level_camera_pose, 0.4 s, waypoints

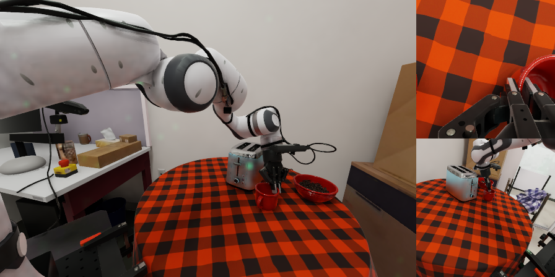R 274 352 530, 3 90 -44, -96 -9 -25, 11. Camera 422, 0 25 97, 100 1 0
R569588383503590456404491475011

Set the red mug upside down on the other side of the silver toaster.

R568578383509592462401504487000
